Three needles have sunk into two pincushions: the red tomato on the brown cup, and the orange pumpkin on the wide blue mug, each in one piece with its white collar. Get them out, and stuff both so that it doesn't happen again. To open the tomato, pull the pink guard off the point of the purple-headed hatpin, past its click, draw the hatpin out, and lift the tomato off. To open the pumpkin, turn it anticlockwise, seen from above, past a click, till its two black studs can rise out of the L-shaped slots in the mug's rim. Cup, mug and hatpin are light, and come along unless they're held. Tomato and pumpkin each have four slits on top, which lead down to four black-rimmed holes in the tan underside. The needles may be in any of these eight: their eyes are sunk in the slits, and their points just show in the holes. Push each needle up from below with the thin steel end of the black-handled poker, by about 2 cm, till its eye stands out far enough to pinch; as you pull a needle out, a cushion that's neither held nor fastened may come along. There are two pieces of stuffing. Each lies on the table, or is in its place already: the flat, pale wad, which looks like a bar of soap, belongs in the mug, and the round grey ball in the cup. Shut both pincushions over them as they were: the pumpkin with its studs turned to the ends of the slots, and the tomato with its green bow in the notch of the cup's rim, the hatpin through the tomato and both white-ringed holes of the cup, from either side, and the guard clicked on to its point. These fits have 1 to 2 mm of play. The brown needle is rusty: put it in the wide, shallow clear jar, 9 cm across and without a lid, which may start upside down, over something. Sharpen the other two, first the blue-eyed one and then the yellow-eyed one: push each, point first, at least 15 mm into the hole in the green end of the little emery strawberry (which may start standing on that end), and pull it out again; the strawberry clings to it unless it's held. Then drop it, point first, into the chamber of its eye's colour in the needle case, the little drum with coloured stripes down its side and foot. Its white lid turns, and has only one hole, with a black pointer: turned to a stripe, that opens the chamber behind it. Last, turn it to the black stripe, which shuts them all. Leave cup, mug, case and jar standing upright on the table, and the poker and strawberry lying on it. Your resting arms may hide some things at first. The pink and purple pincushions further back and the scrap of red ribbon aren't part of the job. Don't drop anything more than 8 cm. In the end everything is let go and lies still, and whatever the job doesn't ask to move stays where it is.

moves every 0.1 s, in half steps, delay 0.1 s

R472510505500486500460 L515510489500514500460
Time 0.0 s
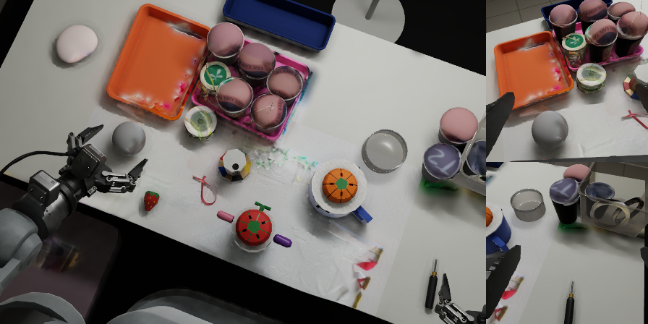C578 R603775257509558581600498491101e566690120 L447777318546559566580504440101e376683200

R442520509501472502460 L528518476498528501460
R449520506501476502460 L521520480499524503460
R451522506500476500471 L522520482499524503471
R438526510501470502482 L530522475498532501483
R450522508501478502492 L522516484501526502492
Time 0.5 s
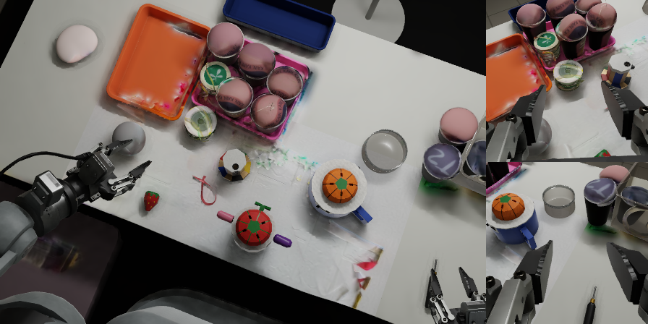C578 R591779259491557581599498512048e573690123 L453781312559560554565503424047e372682207

R452522508500478500500 L520520483499524503500
R435524509501470502500 L532522475498530501500
R450518508501476502500 L522518484499524503500
R452522508500476500500 L522520482499524503500
R438524510500470500500 L530522475499532503500
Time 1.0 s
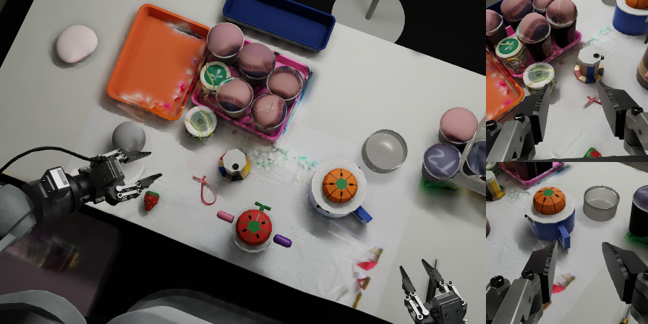C578 R579784261475557578595499531043e580693127 L459785308568561539548503412043e370683217

R450520508501476502500 L522518482500524500500
R450520508501476502500 L523516486500524500500
R439526508500470500500 L530524475499532503500
R453518509501476502500 L523516486501524502500
R453518509501476502500 L523516486500524500500
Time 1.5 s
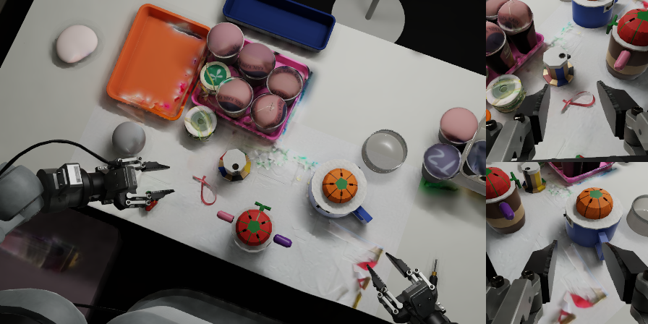C578 R564789263456556570585500553043e587698135 L466790301576562520523503403043e370686227

R440524509500470500500 L530522475498532501500
R451520510500476500500 L523518488499524503500
R453520511503476501500 L526518489501524502500
R440524509503470501500 L530522477500530500500
R451520510501476502500 L527516485500522500500
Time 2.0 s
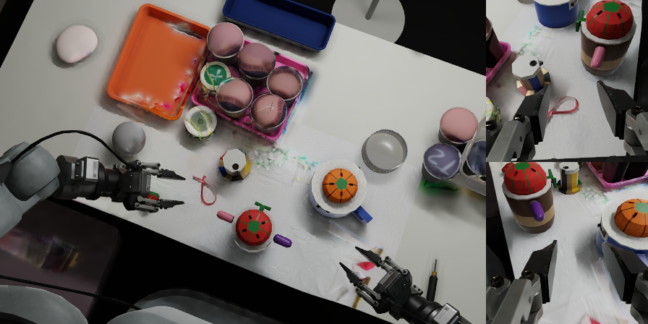C578 R549794265439555557568500573043e591706146 L473795295577563499497502400043e374693236

R453518511501478502500 L523516488498522501500
R451522510500476500500 L526518483498526501500
R451520510501476502500 L526518489500524500500
R473512507501486502500 L517510494500514500500
R481512506500490500500 L514508497500510500500
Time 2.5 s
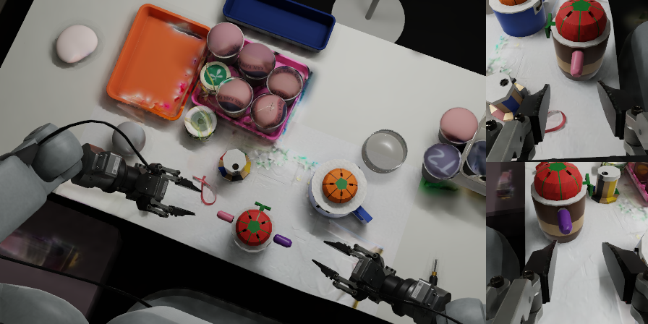C578 R537799268428554544552501585043e591714157 L479799291575564482476501403043e380701243

R476514504500488500500 L512510492500512500500
R475510506500488500500 L515510493500512500500
R480510503500490500500 L511508496500510500500
R484508503500492500500 L509506497500508500500
R485508501500494500500 L507506496500508500500
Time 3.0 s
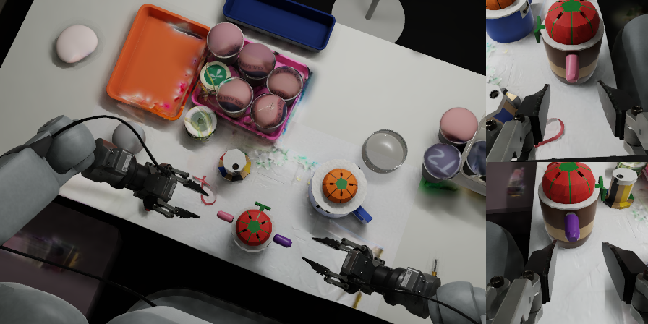C578 R532801269424554537544501590043e591718163 L481801289573564475467500406043e383705246

R486506503500494500500 L507506496500508500500
R485508501500492500500 L508506497500506500500
R486506503501492502500 L509504497500506500500
R492504501 L506502498
hold
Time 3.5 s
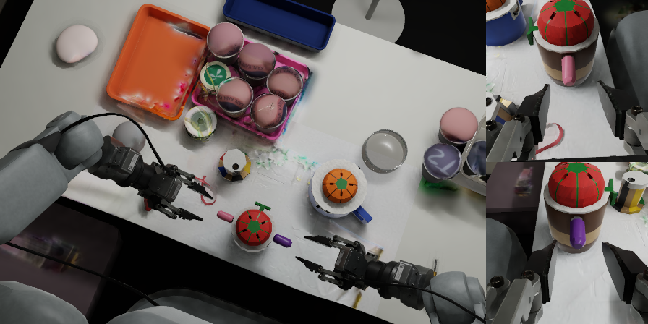C578 R529803269422553533539500592043e590720167 L483802288571564471462500408043e385707248

hold
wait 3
R485510507 L515514493
R474520511 L524524490
R475518508 L526520489
R484516508 L518516496
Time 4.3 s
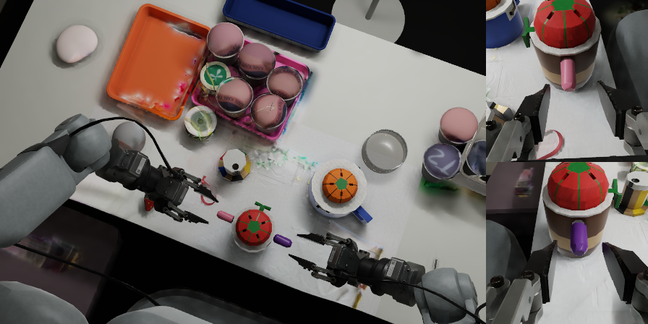C578 R525805270421552532538501592043e588722169 L486805286571564470461500408043e388709248

R486514509 L516516497
R485512507 L515514495
R489510504 L514512497
R491510505 L510510499
R491508505 L508508499
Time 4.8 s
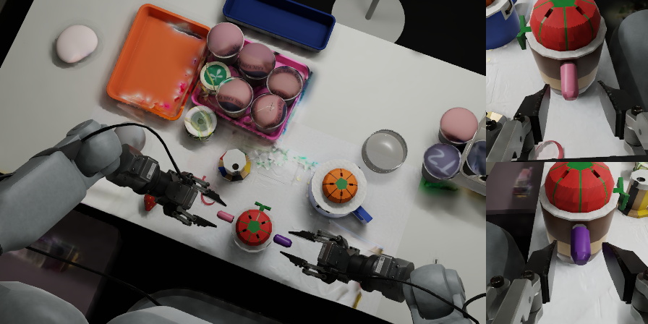C578 R522808272421553532538501592043e585724171 L490809285571564470461500408043e391712248

R491508505 L510508499
R491508503 L512510498
R494506502 L508506499
R498504501501500497460 L502502499500500500460
R503502501501500497460 L499500503501500502460
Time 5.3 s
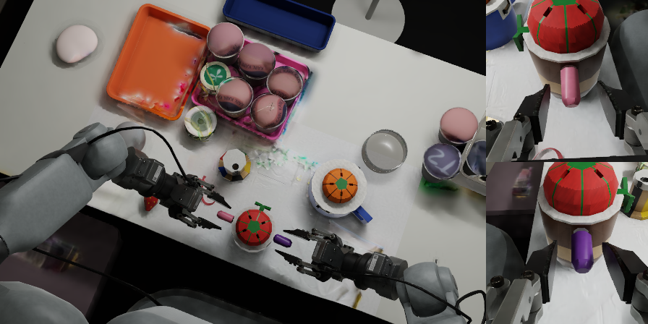C578 R519809273421552532538501592043e584725172 L492811284571564470461500408043e392713247

R500500500500500500470 L499500503501500502470
R502502499500500500483 L497500499500502500483
R502502499500500500483 L497500499500502500482
R502500499499500498483 L497500499500500500482
L499502496500500500482
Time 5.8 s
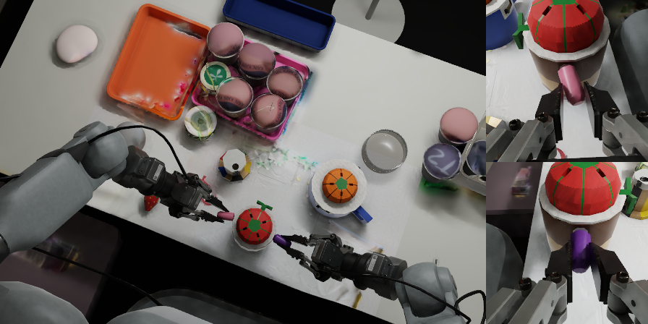C578 R519809273422553533539500592018e584725172 L492811285571564470461500408018e392713248

L499500498500500500484
L499500498500500500485
L499500498500500500485
hold
L491500503
L481500506
L463500515
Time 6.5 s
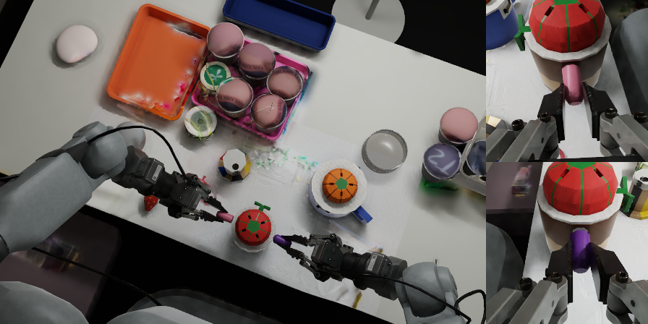C578 R519809273422553532538500592018e584725171 L491811285571564470461500408016e392713248

L450500521
L439518520
L435534515
L437538513
L453542511
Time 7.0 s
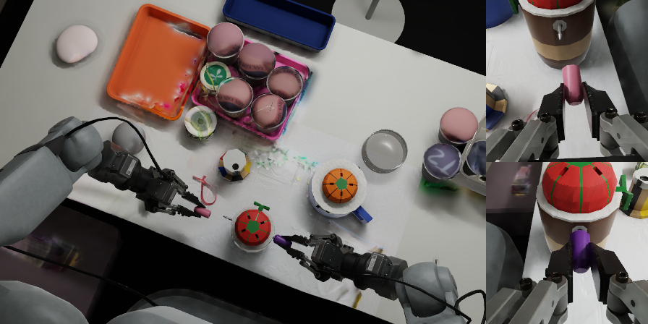C578 R520809273422553532538500592018e584725171 L478814288571564470460500408016e391712249

L470544506
L481542500
L483534499
L486528503
L489522504
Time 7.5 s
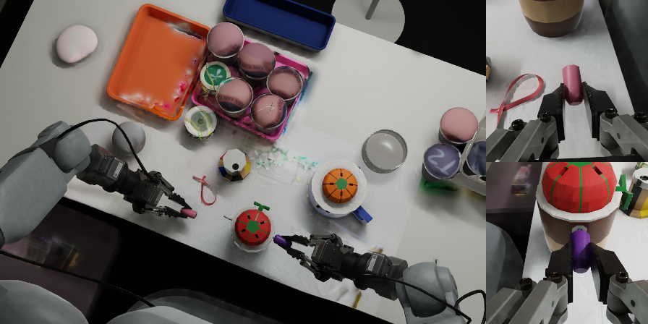C578 R520809273422553532539500592018e584725171 L472824288571564470461500408016e394714250

L495512504
L499510503
L501512502
L501516502
L501516504
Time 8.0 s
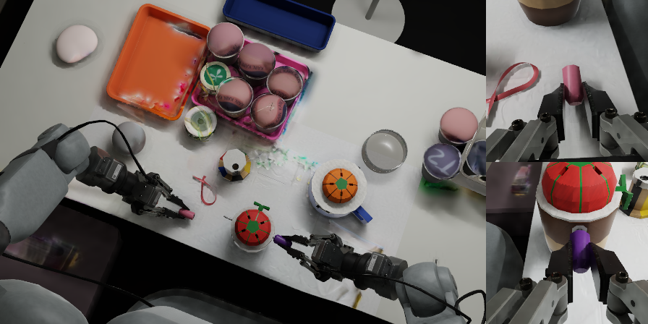C578 R520809273422553532539500592017e584725171 L471828288571564470461500408016e396716251

L501514502
L501508502
L499504503
L501502504
hold
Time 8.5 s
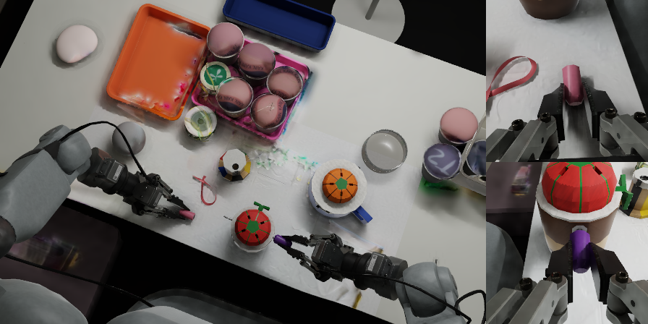C578 R520809273422553532539500592017e584725171 L471830288571564470461500408016e398717252

hold
hold
L501502502500500500522
L498502501500500500522
L497502499498500501519
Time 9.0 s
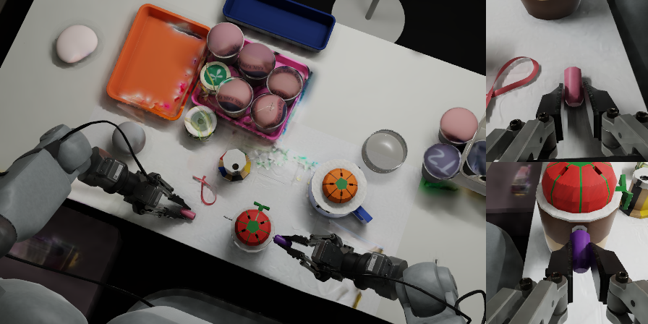C578 R520809273422553532539500592017e584725171 L471830289571564470461501408025e399717252

L497502497498500501506
L497502497
hold
hold
L490480501499496503500
L482460504499494503500
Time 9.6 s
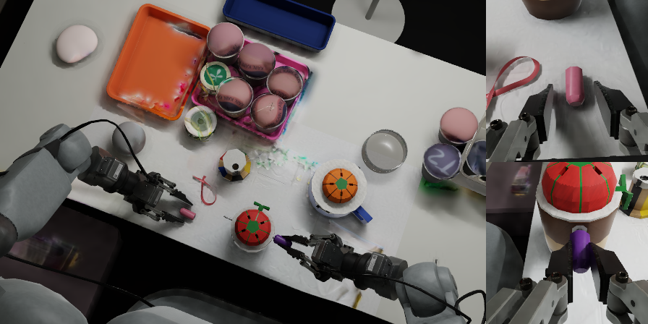C578 R520809273422553532539500592017e584725171 L471830289571564470461500408037e399717252

L502440499503482503500
L528432489503472508500
L548428467500470506540
L557428468502470506540
L558432466502470506540
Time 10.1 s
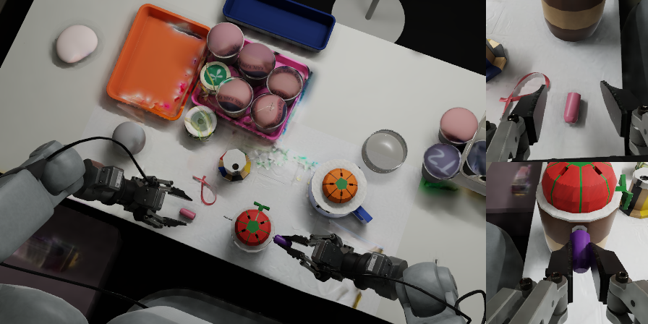C578 R520809273422553532539500592017e584725171 L474817287570570487484497401058e384706239

L560432465502468506528
L562434465502468506516
L565434466499468504507
L570436468499468504500
L570440470501468504500
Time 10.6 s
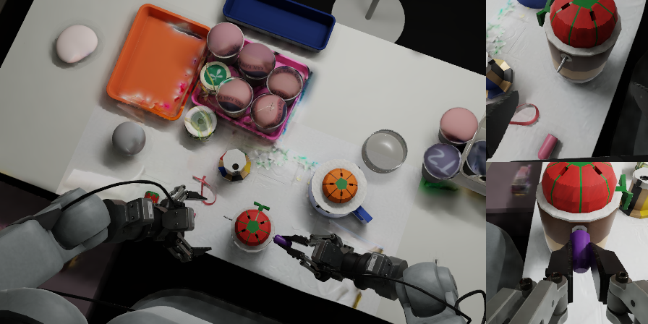C578 R520809273422553532539500592017e584725171 L487804280564576508515498401095e379700224

L558456479501476502500
L543472484500486500500
L528484495503490501500
L523488492500492500500
L519490494500494500500
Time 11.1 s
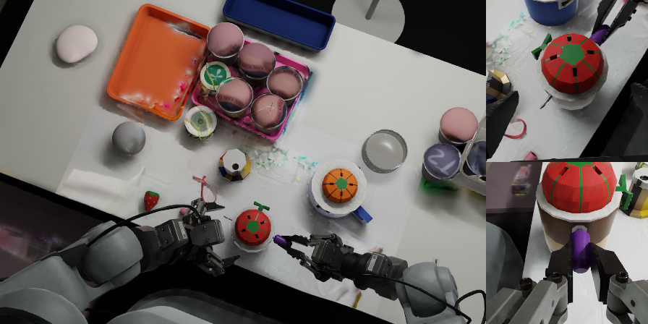C578 R520809273422553532539500592017e584725171 L497797276559578519532499405095e383703212

L516490497500494500500
L518490496500492500500
L518490496501492502500
L513492496
L508492499
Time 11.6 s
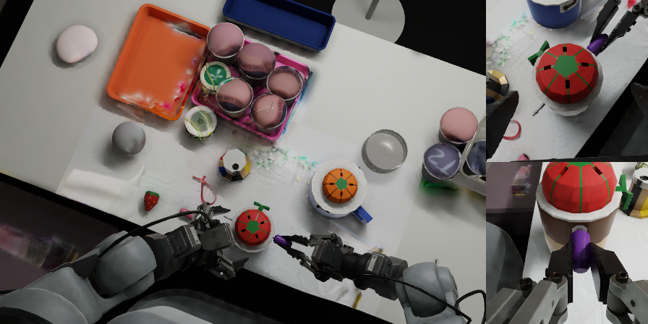C578 R520809273422553532539500592017e584725171 L500796275556579523538500407095e386705209

L503496503
L503496503
L503496503
L503496503
L501496504
L501496502
L501496502
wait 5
L507516508
L513530513500498500500
L513528513
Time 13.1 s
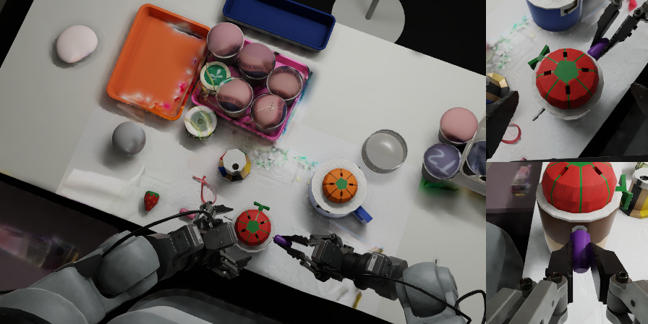C578 R520809273422553532539500592017e584725171 L502797276557579523538500408095e388706209

L513524508
L513520506
L513518502
L511514503
L511512503
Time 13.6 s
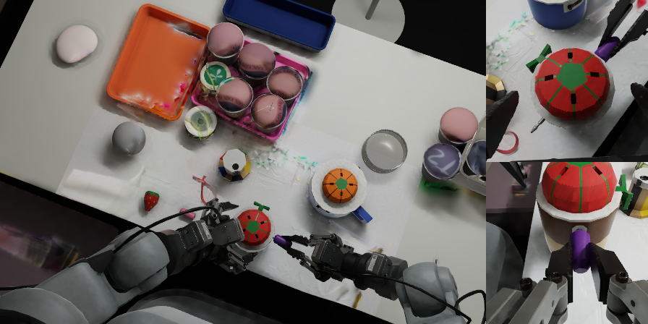C578 R520809273422553532539500592017e584725171 L504802279556579524539500408095e391711210

L511512501
L511512501
L511512503
L507508502
L504504499499500498460
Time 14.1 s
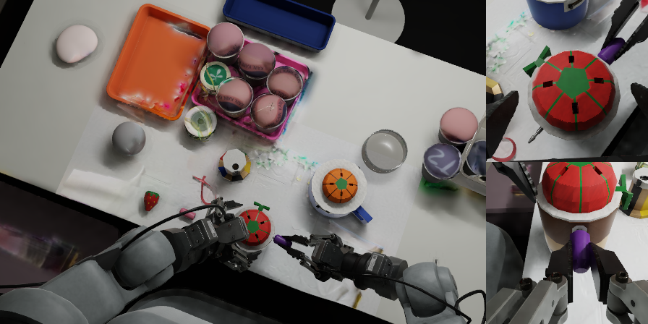C578 R520809273422553532539500592017e584725171 L506805280556579524539500408095e394713211

L503502497499500498460
L501502497500500500460
L501502497500500500460
L501502497500500500460
L501502497500500500460
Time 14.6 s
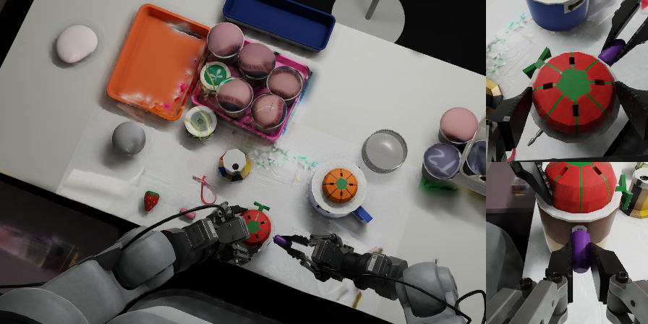C578 R520809273422553532539500592017e584724171 L506805280557579524539500408072e394713211

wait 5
R528500489
R556500477
R553504480
R550504479
R559502474
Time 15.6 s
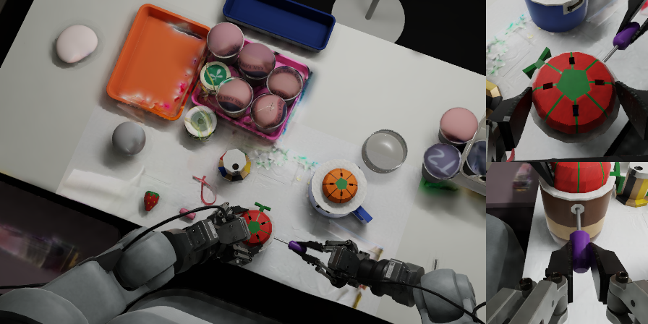C578 R528809270422553532538500592018e588722170 L507805279557578524539500408072e394713211

R553504480
R549504482
R559502476
R554504478
R550512479
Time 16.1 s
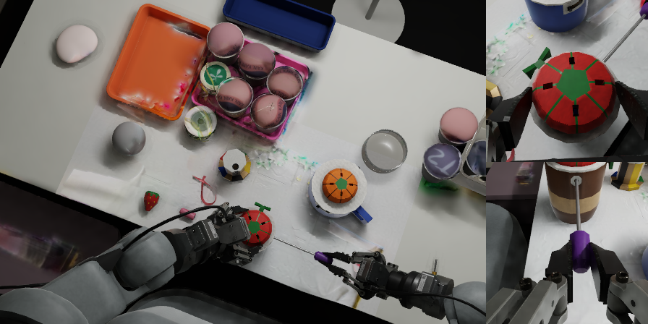C578 R541809264422553532538500592018e592719168 L507805279557578524539500408072e394713211

R556520477
R553522480
R525538494
R504548501
R497552499
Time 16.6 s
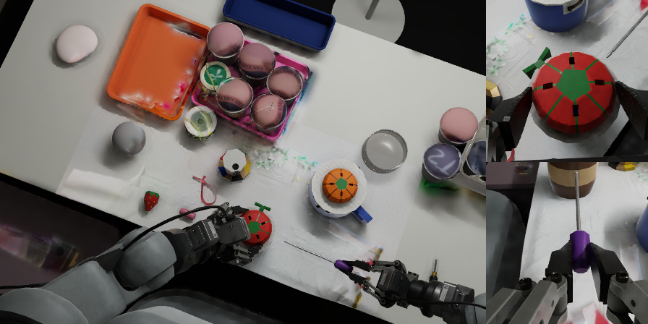C578 R551815261422553533539500592018e594718170 L507805279557578524539500408072e394713211

R499544498
R500536500
R500528500
R500522500
R502518499
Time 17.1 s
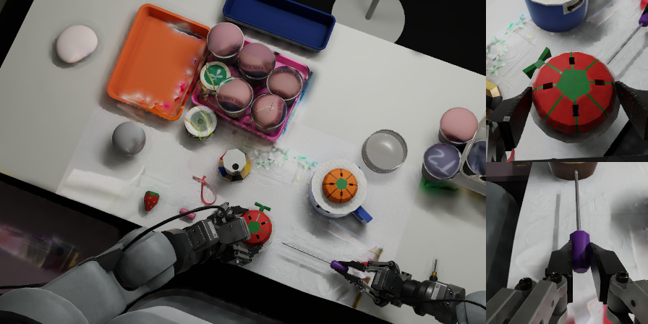C578 R550823261422553533539500592018e590722175 L507805279557578524539500408072e394713211

R499518498
R499518498
R497516499
R500516500
R500510500
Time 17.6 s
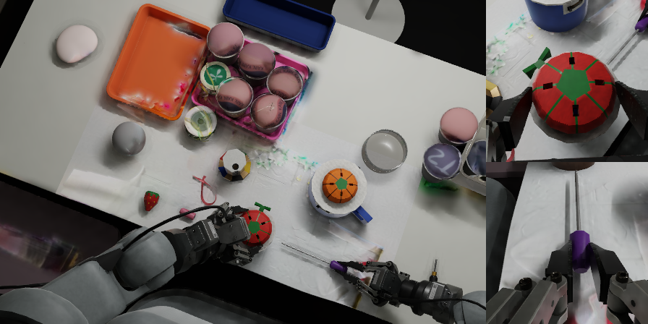C578 R550828261422553533539500592018e589724178 L507805279557578524539500408072e394713211

R499504498
hold
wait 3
R499502498500500500522 L500494500
R499502498500500500522 L501488502
R500502500500500500518 L503476503
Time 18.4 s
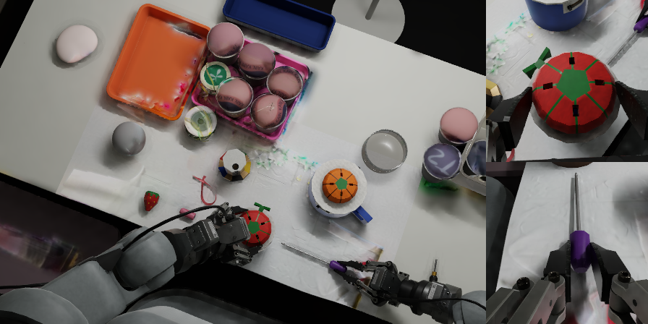C578 R550828261422553533539500592027e589724179 L506805279556579524539500408072e394713211

R500500500500500500506 L508466506
L515456508
L516454509
R513486494500502500500 L516454509495500491490
R527470487500506500500 L518454511489500487490
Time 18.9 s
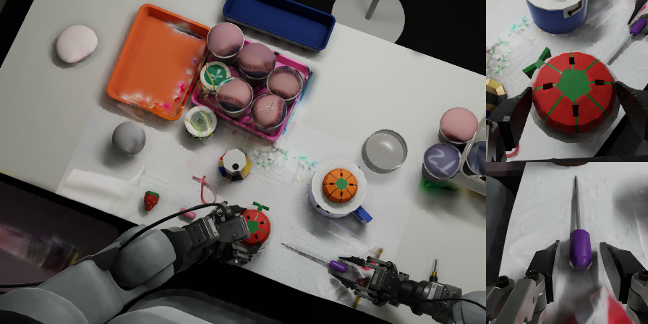C578 R551828261422553533539500592039e589724178 L506799279556580522539498408072e393712211

R540470482500520500500 L517454520487500485490
R539476483500532500500 L520454523485500486490
R535486473498536501500 L521456527484498484490
R538488475498536501500 L525456525484498482490
R540490474497538499500 L523460526482498483490
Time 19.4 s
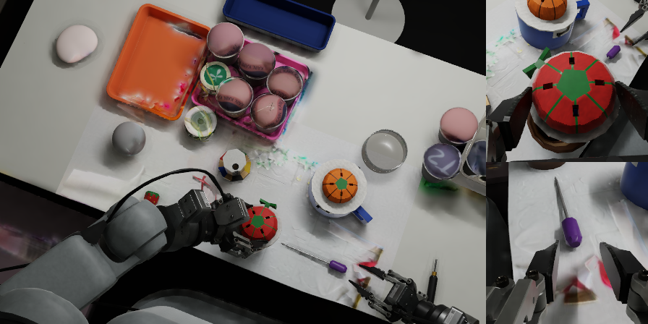C578 R559823257430554548557500582039e590718164 L509792280564576510538480410072e392713215

R542490473497538499500 L524460528482498483490e499508547
R539492472498536501500 L524464528482498483490e496506552
R542494475500536500500 L523468524482500485490
R542494475498536501500 L526466521480500484490
R540494476498538501500 L525464525482498483490
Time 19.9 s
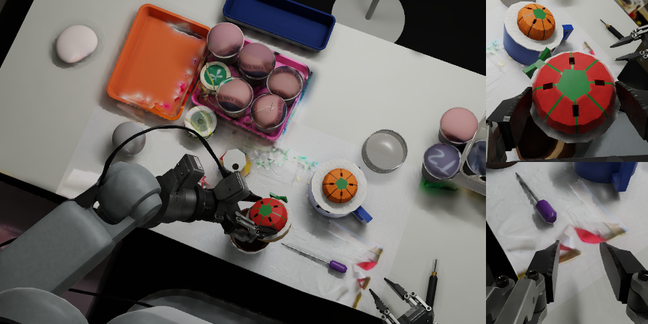C578 R572821251453555569583501556039e584711147 L514784283574567494535454418072e393715225

R543494477499538498500e453486453 L526464527482498483490e496498556
R540496474498536501500e448488458 L525464525482500483490e487490570
R545498477498536501500 L525466525480500484490
R548496480499538498500 L533462523472500480490
R546498479499538498500 L532460525470500478490e504492577
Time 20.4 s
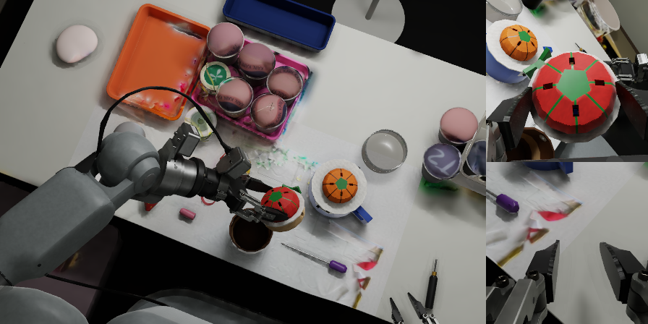C578 R583820245479556580597501525039e574708136 L520776287583552482528432432072e393715238

R543498477498538501500 L529464530472498480490
R525498487498522501500 L519478519487500487490
R522498491500518500500 L520480515488500489490e504492543
R534500493500524500500 L526470515482500485490e506492549
R528504489500524500500 L521476518485500486490
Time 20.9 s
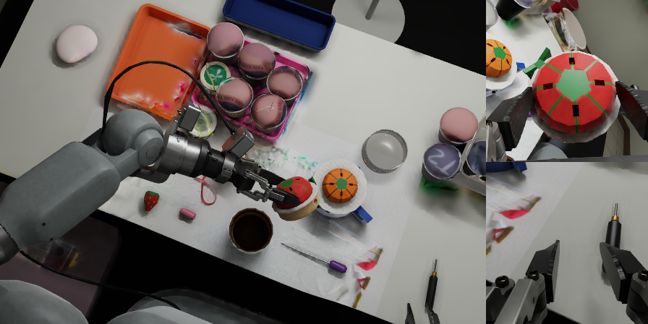C578 R592820242500557582600500500039e565706132 L525769291590535473518416449072e394714251

R515500495500512500500 L514484510491500492490
R514500497500510500500 L515484508493500492490e500490532
R519502500500512500500 L518478509492500490490e498484539
R515504499500514500500 L513486508494500494490
R515504499500514500500 L515482508493500492490
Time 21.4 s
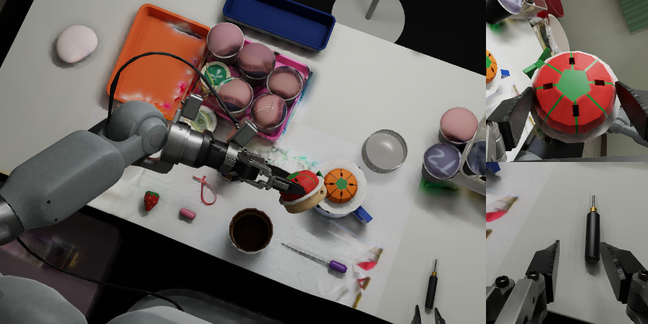C578 R596821240510557581599500488039e560707131 L527767293592526470512410458072e395712259

R515502501500512500500 L517480507492500490490e504490530
R517502501500512500500 L516480509493500492490e502484539
R513500502500508500500 L510488505497500497490
R505500503 L509490503
R504498501 L507490502e499494511
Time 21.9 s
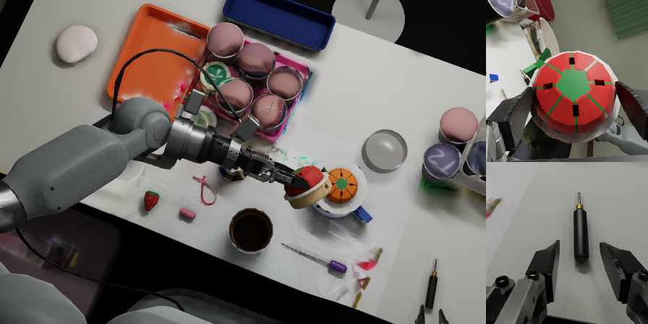C578 R599822240517558580598500479039e557708131 L529764295593520469509407465072e396711264

R504498501 L506490500e499494511
L507492502
L509490501
L509490501
L509490501
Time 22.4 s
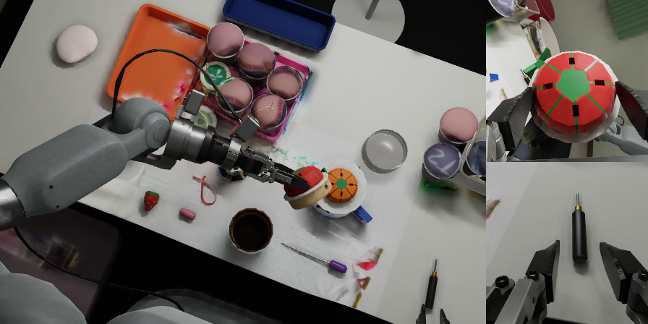C578 R599822240517558580598500479039e557708131 L529765295593520469509407465072e396710265

L509490501
L509490501
L506490500
L503494501
hold
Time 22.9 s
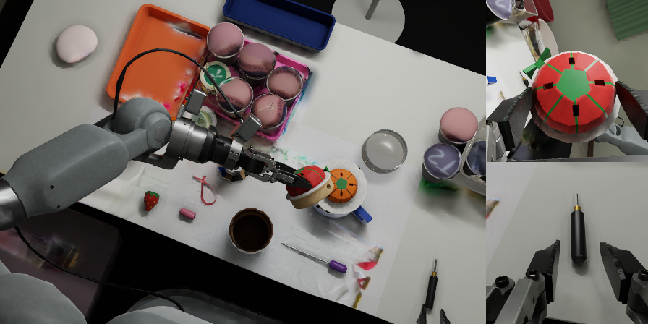C578 R599822240517558580598500479039e557708132 L530764295593520469508407464072e396710265

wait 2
R503512516
R505522528
R503520528
R503518520
R502516518
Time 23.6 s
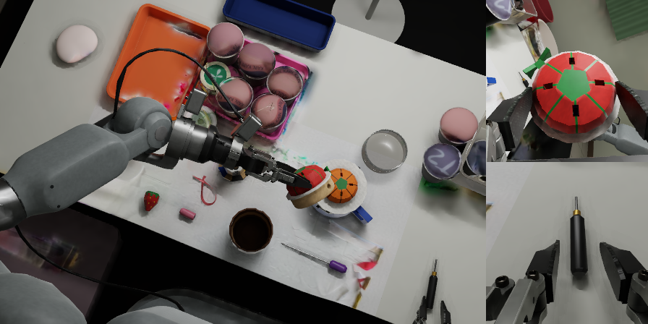C578 R600824244518557580598500478039e558711135 L530763295593519469508407464072e396710265

R499514517
R500512513
R499512511
R499512509
R499510511
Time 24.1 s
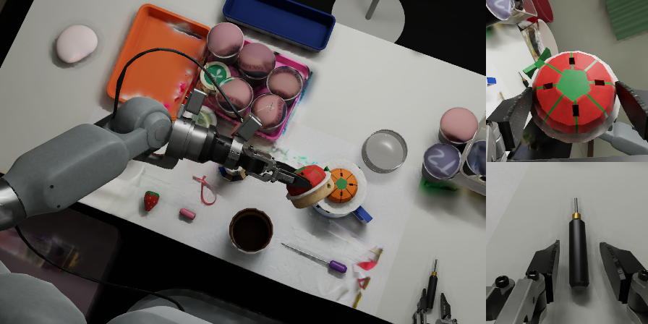C578 R602827248518557580598500478039e559714138 L530763295593519469508407464072e396710265

R499510511
R498508507
R496506501500500500462
R496504499500500500462
R496502501500498500474
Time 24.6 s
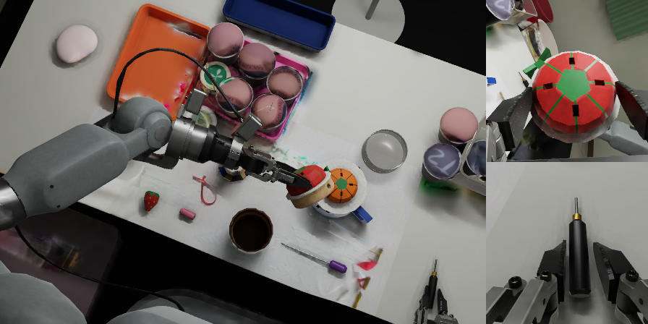C578 R602829250518557580598500478021e559716140 L530763295593519469508407464072e396710265

R498500501500498500486
R497500499500498500486
R497500499500500500486
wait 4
R491476503502496499490
R483452506504492501490
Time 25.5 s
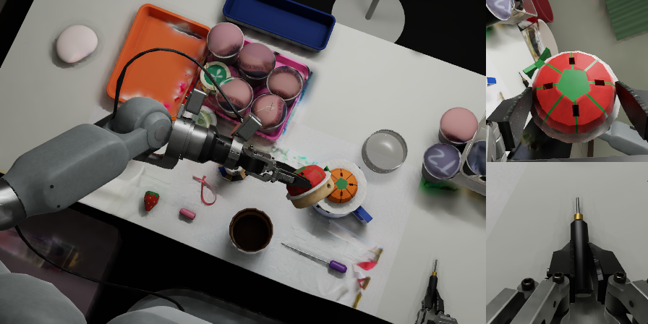C578 R601828250517557580598501478016e559715139 L530763295593519469508407464072e396710265

R463432515509482501490
R442422521511472501490
R429422526513470502490
R423426528513470502490
R418430527513470502490
